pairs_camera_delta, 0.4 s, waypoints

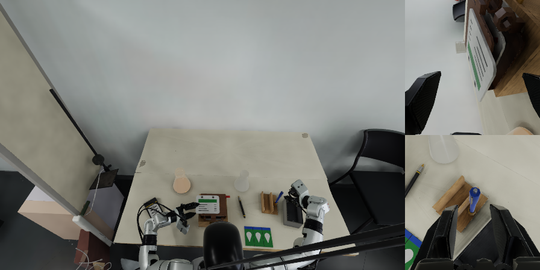R 415 291 965, -36 3 93, 86 -38 34, 32. L -33 357 963, 88 -12 46, -23 74 63, 83. Camera 1077, -1 -68 -73

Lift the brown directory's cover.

R: position x=-60 y=+22 z=-3 rotation rx=+17.5 ry=-3.4 rz=-17.0 grip=-11 | L: position x=+4 y=+4 z=+7 rotation rx=+6.5 ry=+5.0 rz=-14.0 grip=-75
